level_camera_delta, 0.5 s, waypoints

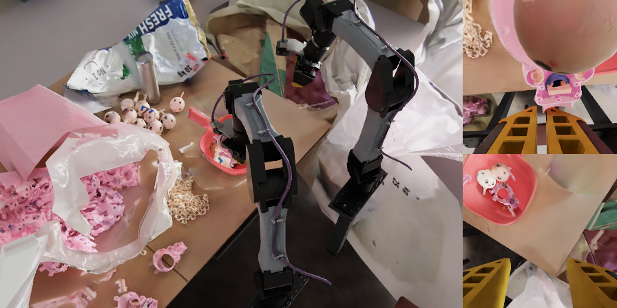R 190 902 969, -40 92 -1, 16 8 98, 57. L 36 992 733, 3 100 -4, 71 0 71, 4. Camera 1137, 0 80 60, 100 0 0

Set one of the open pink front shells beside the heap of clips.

R500500500 L481500398504511486496
